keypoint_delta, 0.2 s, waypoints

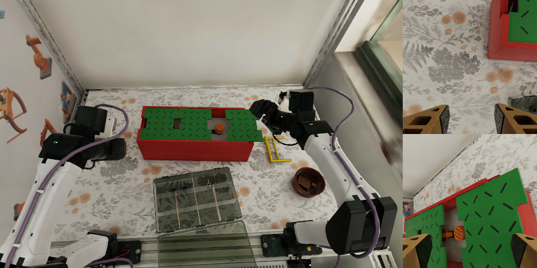R 208 648 503, -46 59 67, 70 70 -13, 68. L -271 640 357, -2 87 48, 100 0 5, 40. Camera 879, 1 84 54, 100 -1 0

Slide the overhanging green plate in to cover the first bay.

R483497511516557480552523473 L500500500505500500496500500
